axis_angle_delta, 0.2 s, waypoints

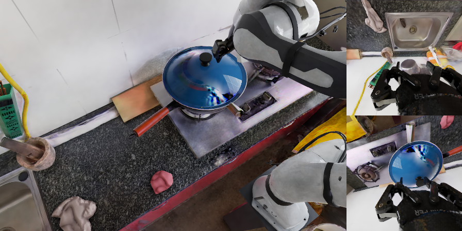R 420 -467 398, 23 -3 -97, 25 97 3, 73. L 349 511 412, 48 0 -88, 0 100 0, 88. Camera 51 -23 971, 42 -26 -87, -53 -85 0

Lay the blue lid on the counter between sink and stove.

right position: 2.4 0.9 0.1; rotation: 0.12 0.78 -0.62 5.5
